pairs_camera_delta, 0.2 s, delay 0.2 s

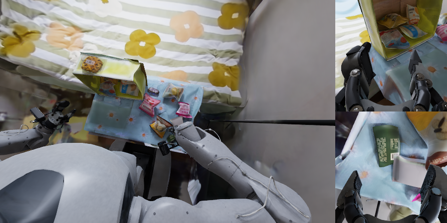R 49 146 772, -15 20 97, -45 -89 11, 98. L -537 -28 732, 69 -72 9, 72 68 -10, 55. Camera 868, 0 -14 -99

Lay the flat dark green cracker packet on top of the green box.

R: position x=+3 y=+13 z=+27 rotation rx=-0.7 ry=-0.1 rz=+0.4 grip=-1 | L: position x=+0 y=+0 z=+0 rotation rx=+0.0 ry=+0.0 rz=-0.1 grip=+1
